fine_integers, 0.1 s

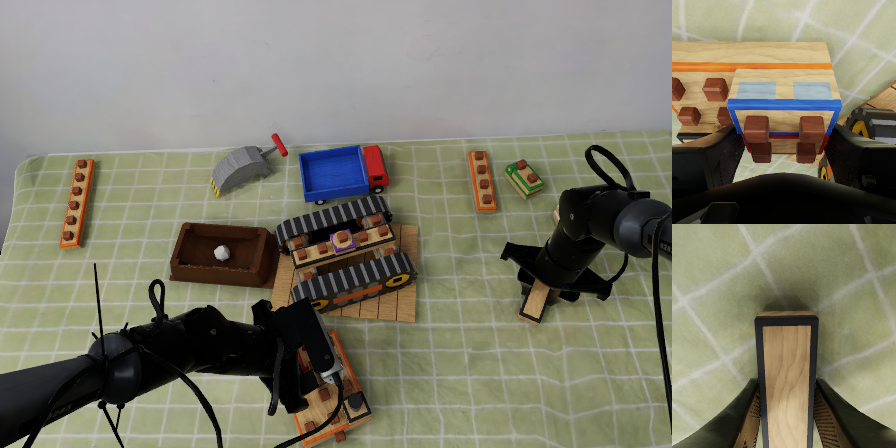R 330 -271 16, 0 0 -100, -47 -88 0, 31. L 217 69 57, 19 -45 -87, 92 40 0, 63. Camera 13 -3 711, 54 5 -84, 1 -100 -5
32979,-27107,1644,30456,-7641,85,3088,21730,6881,5695,14753,22436,-3943,6285

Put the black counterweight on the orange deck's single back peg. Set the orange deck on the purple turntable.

32817,-26848,4835,30567,-7644,471,1778,21986,6684,7721,14527,22527,-4083,4987
